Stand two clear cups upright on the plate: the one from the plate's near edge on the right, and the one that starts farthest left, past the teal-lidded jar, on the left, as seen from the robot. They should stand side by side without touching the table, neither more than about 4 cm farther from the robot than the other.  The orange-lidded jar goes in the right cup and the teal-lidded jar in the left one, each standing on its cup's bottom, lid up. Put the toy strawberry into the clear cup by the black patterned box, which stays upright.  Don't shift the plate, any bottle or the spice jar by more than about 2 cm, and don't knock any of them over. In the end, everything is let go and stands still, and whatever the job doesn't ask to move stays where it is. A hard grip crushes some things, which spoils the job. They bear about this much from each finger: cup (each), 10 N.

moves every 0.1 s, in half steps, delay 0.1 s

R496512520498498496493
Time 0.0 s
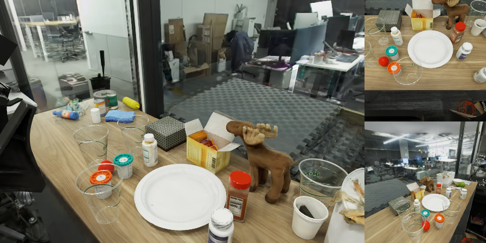C526 R449554313551568553573499431073

R493524540496496492493
R485552570490492486482
R482588586482494484489
R482618586474496486482
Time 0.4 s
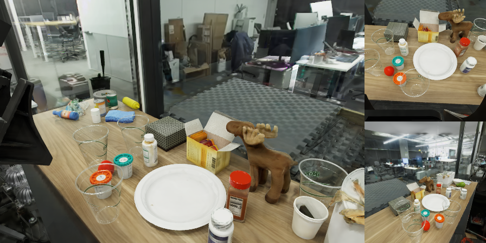C526 R448552327555559560577493437045

R483626576470498487494
R491604552472502487488
R495584532476504488500
R502564506480504494500
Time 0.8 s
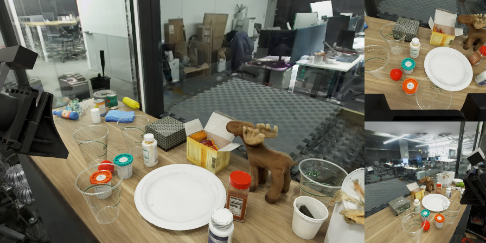C526 R445564341557559557578482440029

R504550492484504496500
R504544486486502500500
R500542486486502500500
R498544486486500502500
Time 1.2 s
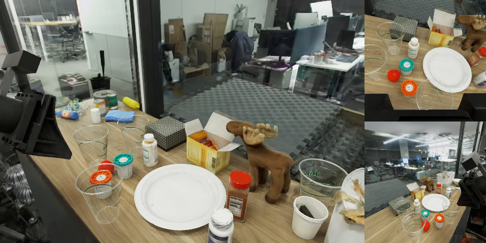C526 R445564342560558556577480439033

R498544488486500502500
R496542490486498502500
R498530494490498502500
R498514496
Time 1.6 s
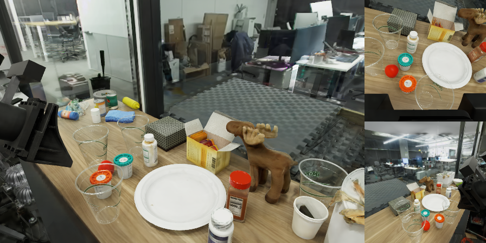C526 R445570340559562552577478440033

hold
hold
hold
R504492522502500500500
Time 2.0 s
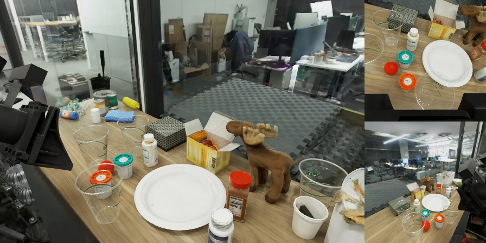C526 R445570340559562552577477440033

R513486544504500500500
R521500570502500502500
R528504586502500502500
R527536564500502504500
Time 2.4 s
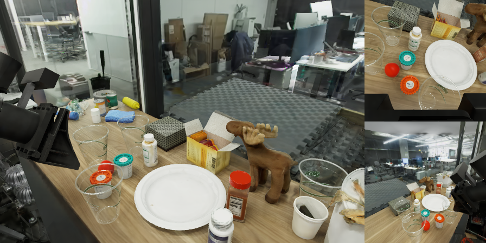C526 R448574348558565550578476442033

R525564538498502504500
R522560520
R520552512
R518544502
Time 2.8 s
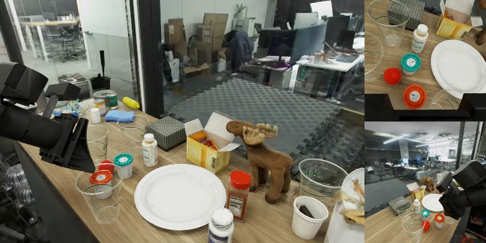C526 R450584353557566549578476442033

R520536502
R516524500
R510512500
R508504500
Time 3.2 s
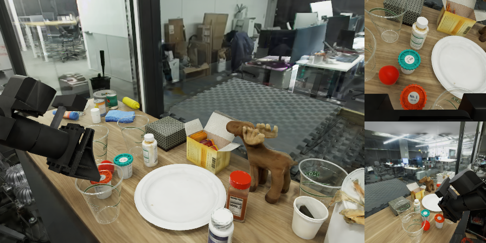C526 R451588353557566549578476442033

R508502502
R508502502
R508502502
R506502500
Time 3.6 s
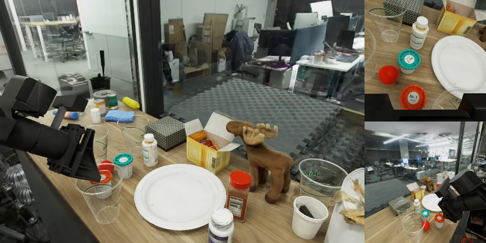C526 R452588353557566549578476442033

R504502502
hold
hold
hold
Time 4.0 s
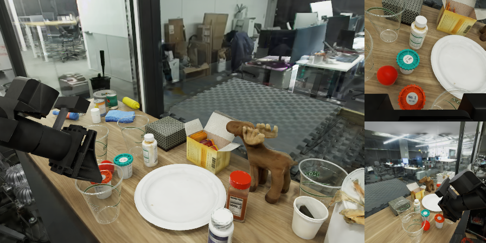C526 R452589353556567549578477442033

hold
hold
R502496500500502500475
R502498500500502500475
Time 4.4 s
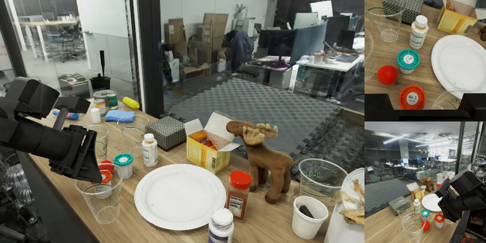C526 R452589353556567549578477442019

R502496502500502500488
hold
hold
hold
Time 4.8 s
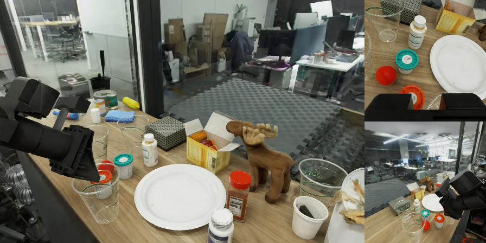C526 R453589352557566548577476441007

R504440512510500498500
R508382520518502494500
R540380523516506494500
R572394523514510494508
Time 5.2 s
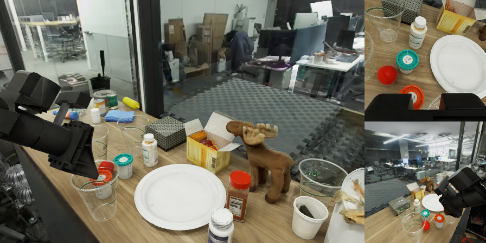C526 R454582354556567548578477442007

R612424514510514494500
R634464510504514496500
R640492505496512500500
R638494505496510500500
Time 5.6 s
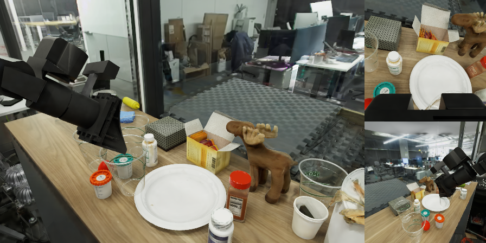C526 R475574355562565543570478432007

R626478514502506496500
R614466520506504492500
R578482521504500492500
R550504521502496494500
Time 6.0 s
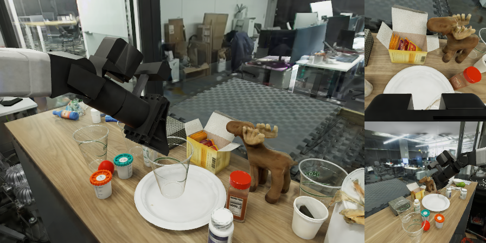C526 R496572357566564540565479427007

R514532508494494500500
R496548498490494504500
R494532494492496502500
R494520494494498502500
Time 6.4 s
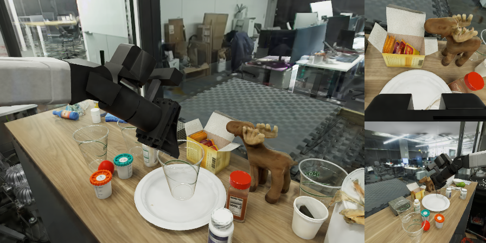C526 R497577357564566539566478428007

R496516496
R496514496
R496514496
R496514496
R496514496
R498510498
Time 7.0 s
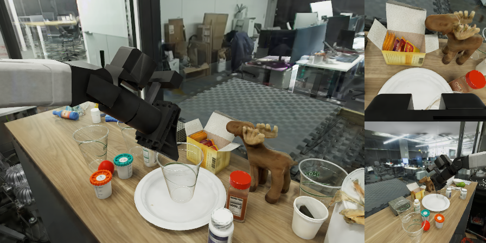C526 R497578357564567539566478429007

R498504500
hold
hold
hold
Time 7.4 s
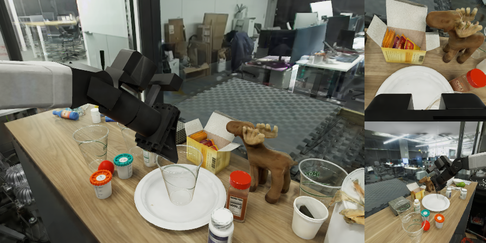C526 R497579356563567538567477429007

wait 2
R514496510504498496500
R528494517506498494500
R536512517504498496500
R544524515
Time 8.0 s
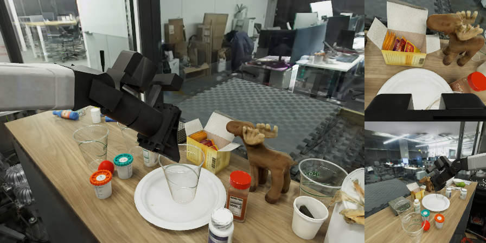C526 R499581358564566540567477430007

R544510513506500496500
R540492513508502494500
R532480513508502492500
R526478516510500492500
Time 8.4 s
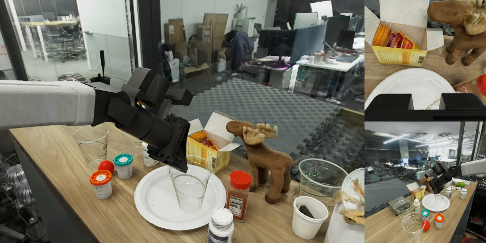C526 R503587360564567539567477430007

R514500504504500496500
R502522492498500502500
R500524488494502504500
R498520488494502506500
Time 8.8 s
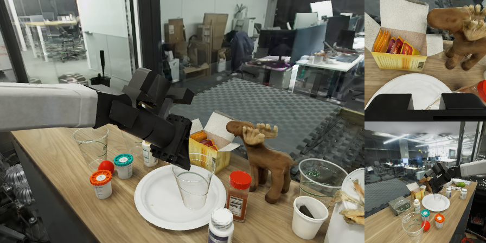C526 R504588361564565541568477430007

R502512490
R502510490
R502512490
R502512490
R502512492
